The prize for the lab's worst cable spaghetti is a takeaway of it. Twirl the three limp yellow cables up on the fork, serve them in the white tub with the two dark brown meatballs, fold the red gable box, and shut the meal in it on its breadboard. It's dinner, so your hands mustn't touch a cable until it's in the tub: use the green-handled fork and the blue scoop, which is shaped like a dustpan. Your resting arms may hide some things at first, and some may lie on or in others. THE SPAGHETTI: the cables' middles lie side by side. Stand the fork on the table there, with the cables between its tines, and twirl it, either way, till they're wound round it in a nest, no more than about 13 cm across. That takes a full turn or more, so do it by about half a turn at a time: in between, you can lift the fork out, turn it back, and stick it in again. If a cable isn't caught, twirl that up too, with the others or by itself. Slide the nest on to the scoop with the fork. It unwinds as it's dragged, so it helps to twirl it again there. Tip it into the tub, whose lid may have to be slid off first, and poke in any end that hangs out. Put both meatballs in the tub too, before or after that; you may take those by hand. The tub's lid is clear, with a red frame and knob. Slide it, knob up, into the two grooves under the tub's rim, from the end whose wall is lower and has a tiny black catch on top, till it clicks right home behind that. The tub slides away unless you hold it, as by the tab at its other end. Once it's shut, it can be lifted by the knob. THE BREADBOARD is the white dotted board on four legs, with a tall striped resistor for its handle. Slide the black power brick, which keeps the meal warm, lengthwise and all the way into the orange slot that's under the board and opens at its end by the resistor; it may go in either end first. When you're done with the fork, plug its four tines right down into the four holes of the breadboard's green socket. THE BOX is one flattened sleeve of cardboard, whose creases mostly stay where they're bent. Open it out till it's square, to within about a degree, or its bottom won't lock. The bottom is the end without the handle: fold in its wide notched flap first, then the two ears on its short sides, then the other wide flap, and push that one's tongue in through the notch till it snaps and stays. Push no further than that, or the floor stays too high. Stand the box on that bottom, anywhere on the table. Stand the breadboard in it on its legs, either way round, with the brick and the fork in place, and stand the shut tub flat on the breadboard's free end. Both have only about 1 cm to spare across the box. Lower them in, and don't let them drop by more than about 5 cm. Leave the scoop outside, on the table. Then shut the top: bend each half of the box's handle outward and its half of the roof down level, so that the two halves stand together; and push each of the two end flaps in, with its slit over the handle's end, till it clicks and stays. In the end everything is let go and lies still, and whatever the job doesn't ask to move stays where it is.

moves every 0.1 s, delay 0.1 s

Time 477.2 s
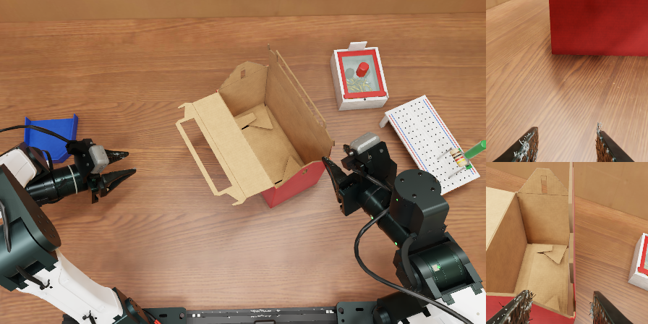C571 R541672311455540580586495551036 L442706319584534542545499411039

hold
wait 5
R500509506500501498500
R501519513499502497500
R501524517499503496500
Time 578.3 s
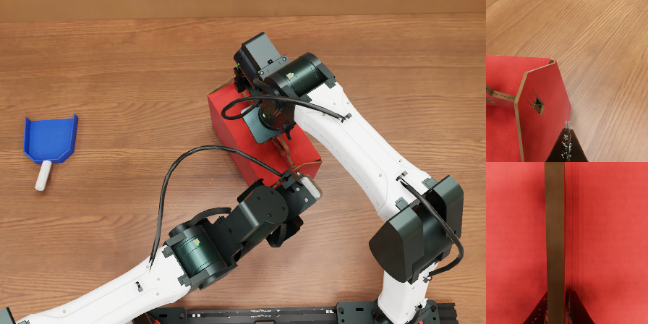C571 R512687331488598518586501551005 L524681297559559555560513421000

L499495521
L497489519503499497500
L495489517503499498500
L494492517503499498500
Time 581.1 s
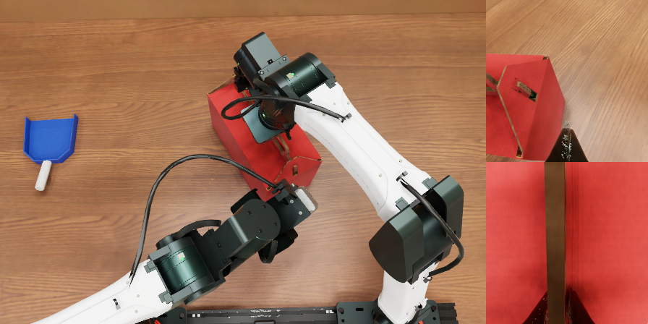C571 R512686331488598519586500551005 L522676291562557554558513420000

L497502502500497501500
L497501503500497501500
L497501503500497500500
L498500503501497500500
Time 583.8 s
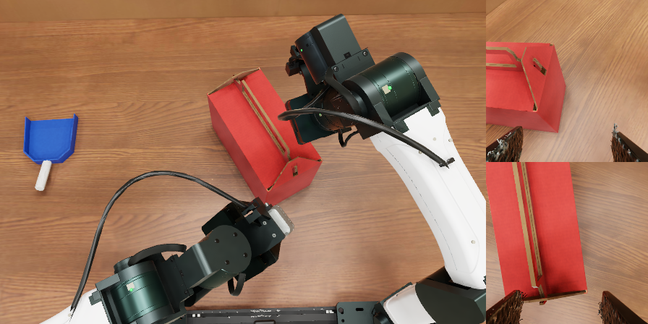C571 R530656321485593534594503535050 L511667281561558554558513420059

R530520501497513495508 L497500503501497500500
R523522503497511495500 L497500503
R515522507496508495500 L497500502
R510522508495506494500 L497500502
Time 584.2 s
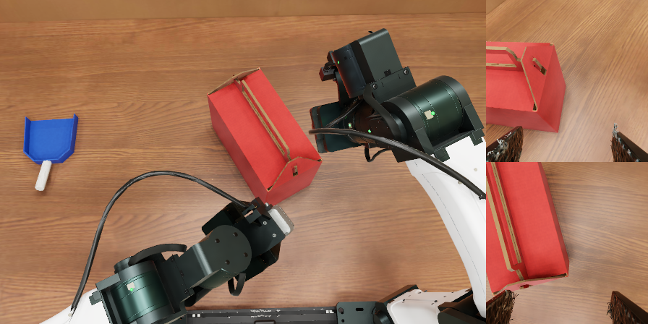C571 R538655318487591539597503525060 L512667281561558554558513420059

R504524509494503495500 L497500503
R500525509493502495500 L497500502
R501525509493502495500 L497500502
R501525509493502495500 L497500502
R501525509493502495500 L497500502
R501525509493502495500 L497500502
R501525509493502495500 L497500502
R501523508494502495500 L498500502
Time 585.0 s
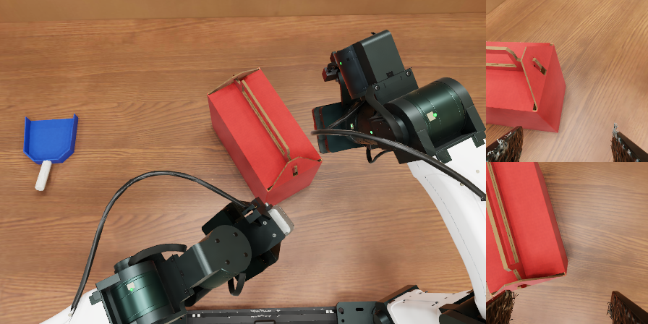C571 R539656318488592538597502524060 L512667281561558554558513420059

R502517506496502496500 L498500502
R502508504 L498500502
R502504504 L498500502
R502504503 L498500502
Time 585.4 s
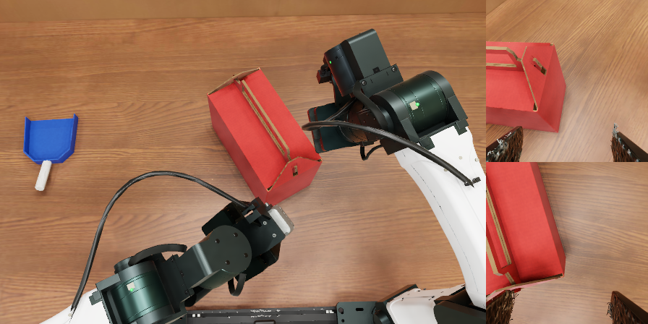C571 R539660319491593534597501523060 L511667281561558554559513420059

R501504503 L498501502
R502504503 L498501501
R502504503
R502504503
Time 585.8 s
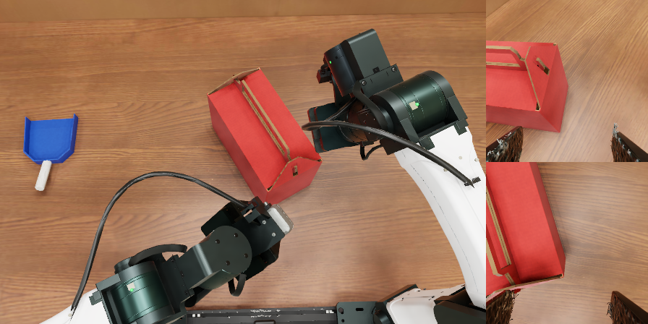C571 R539660319491593534597501523060 L511667282560558556560514421059

R501504503
R502504503
R501504502
R501504502 L500502500
R501503502
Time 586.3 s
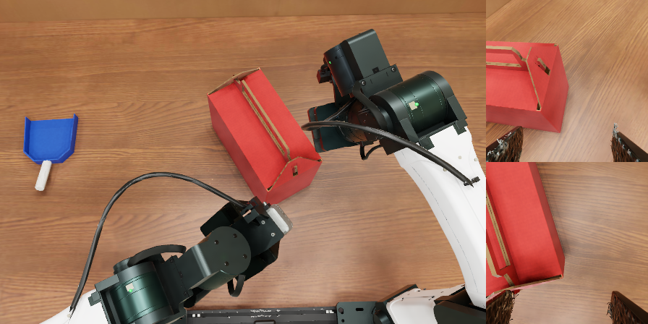C571 R539660319491593535597501523060 L511666282560558556560514421059

R501503502
R501503502
R501503502
R501503502
R501503502
R501503502
R501503502
R501503502
R501502502
R500502501
hold
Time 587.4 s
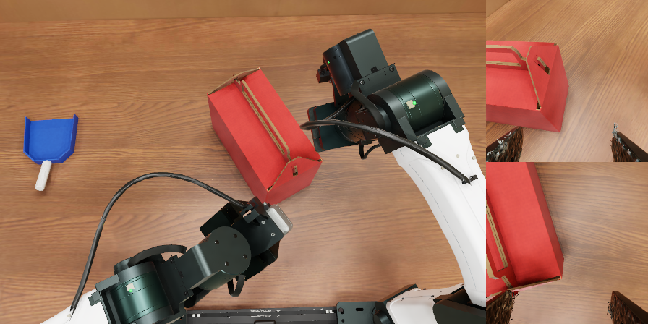C571 R539661320492594534597500523060 L511667282560558556560514421060

hold
hold
hold
hold
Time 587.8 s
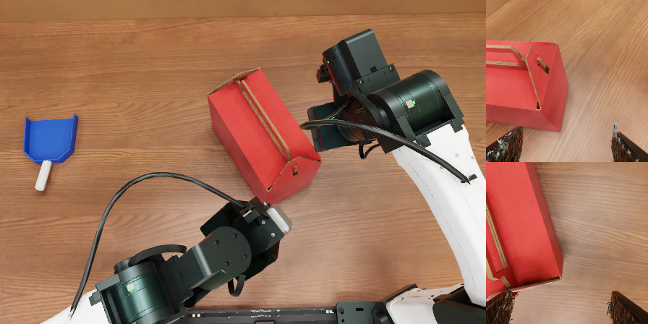C571 R539661320492594534597500522060 L511667282560558556560514421060

hold
hold
hold
hold
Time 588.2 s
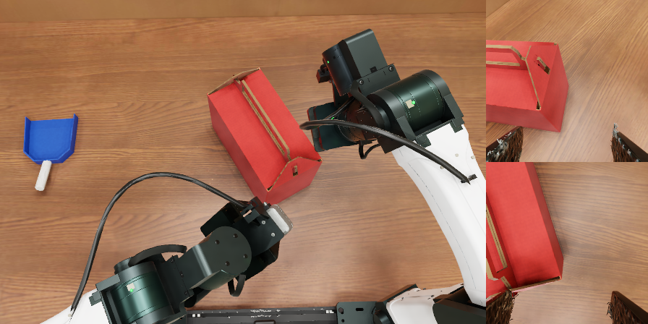C571 R539661320492594534597500522060 L511667282560558556560514421060

hold
hold
hold
hold
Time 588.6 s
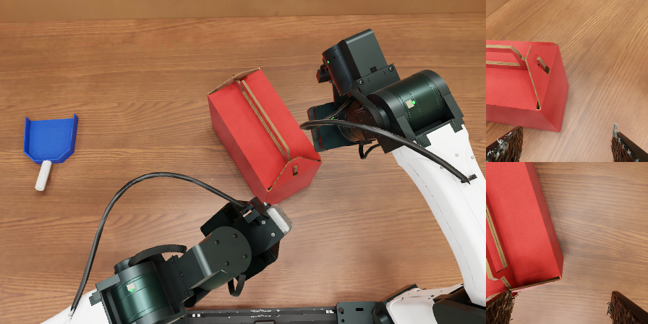C571 R539661320492594534597500522060 L511667282560558556560514421060

done
